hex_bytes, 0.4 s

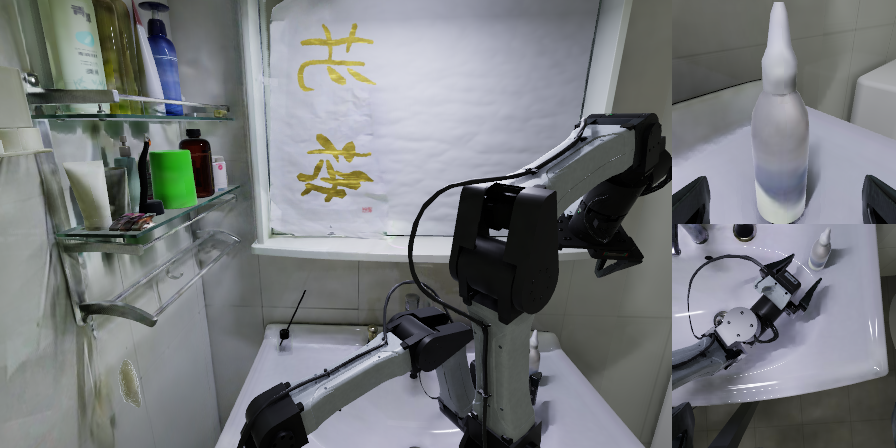R 388 246 570, 5 89 46, 99 1 -13, 98. L 445 590 755, 77 4 64, 64 -1 -77, 75. Camera 665, 0 28 96, 100 1 0

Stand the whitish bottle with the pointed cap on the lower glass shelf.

8008008008008008000007FD8067FE8008008003D2
